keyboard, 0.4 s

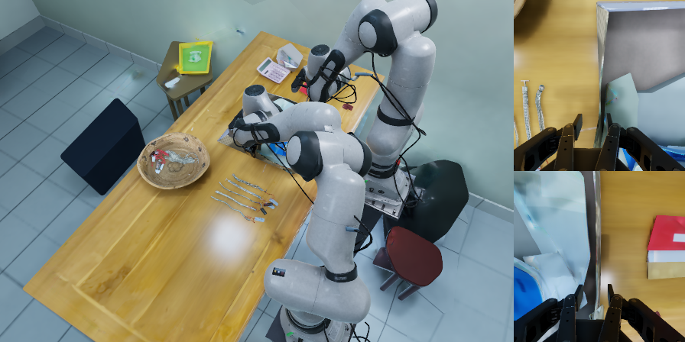R 247 1163 1111, 6 99 10, 50 -12 86, 44. L -17 1166 869, 0 100 1, 50 0 86, 43. Camera 1229, -1 83 55, 100 1 0

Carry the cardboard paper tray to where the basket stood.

R> d1 f14 w1 x1 L> d1 f14 x1
